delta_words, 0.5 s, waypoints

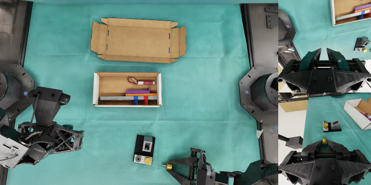R 120 670 -120, -85 51 15, 19 2 98, 22. L -206 560 -2, 2 99 17, 99 0 -15, 21. Camera 684, 2 98 20, 100 -2 0

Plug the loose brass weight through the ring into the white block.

R left 4 up 47 away 1 tipaway 8 ccw 4 tipright 2 close 22 L tipaway 0 close 1
